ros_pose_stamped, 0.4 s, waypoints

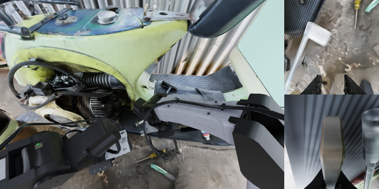R 280 -105 23, 17 -42 -89, 98 13 12, 11. L 167 136 107, 32 -14 -94, -90 -36 -25, 28. Camera 70 16 553, 61 1 -79, 1 -100 0
right_pose: {position: {x: 0.2799, y: -0.1051, z: 0.0226}, orientation: {x: 0.650, y: 0.723, z: -0.104, w: 0.210}}
right_gripper: {position: 0.0109}
left_pose: {position: {x: 0.1674, y: 0.1362, z: 0.1067}, orientation: {x: -0.805, y: 0.567, z: -0.172, w: 0.036}}
left_gripper: {position: 0.0277}

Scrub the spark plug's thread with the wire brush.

right_pose: {position: {x: 0.2770, y: -0.1049, z: 0.0215}, orientation: {x: 0.646, y: 0.727, z: -0.110, w: 0.204}}
right_gripper: {position: 0.0000}
left_pose: {position: {x: 0.1674, y: 0.1362, z: 0.1068}, orientation: {x: -0.805, y: 0.566, z: -0.172, w: 0.036}}
left_gripper: {position: 0.0275}
